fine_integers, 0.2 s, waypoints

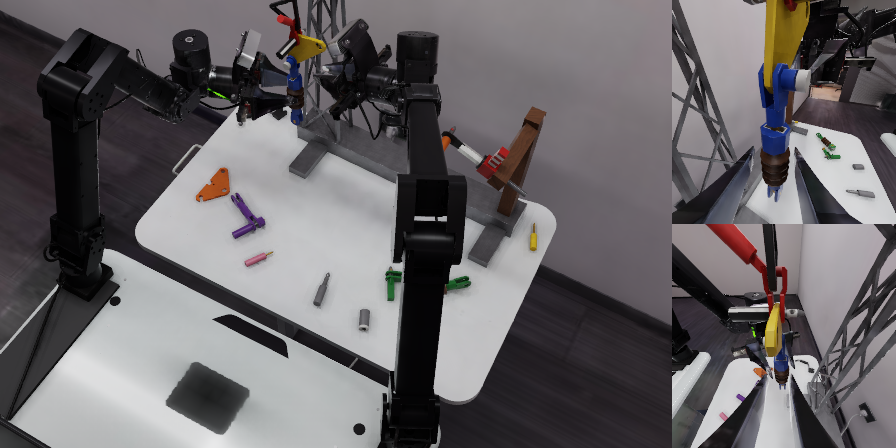R 416 65 326, 6 96 -28, 100 -7 -1, 22. L 418 132 254, 35 -93 -2, -93 -35 5, 44. Camera -399 -397 1233, 51 27 -82, 48 -88 0
41603,6513,32646,-14761,-13751,-10934,2231,41834,13206,25373,14991,-9845,14284,4376

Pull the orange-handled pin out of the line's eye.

41967,5478,32611,-16880,-12619,-10472,2790,41821,13209,25514,14877,-9970,14362,4526
